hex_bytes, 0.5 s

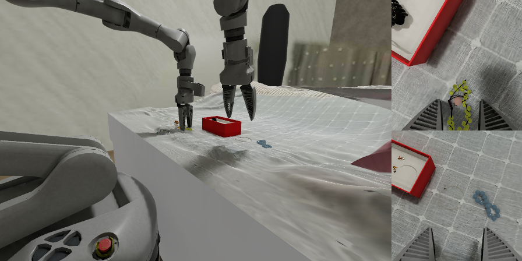R 154 107 649, 17 96 23, 81 0 -58, 73. L -47 206 906, 0 100 -1, -49 -1 -87, 53. Camera 221, 0 24 97, 100 0 0

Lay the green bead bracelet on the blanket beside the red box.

80080080080080080063F80880C7D87FC7FD8058C4
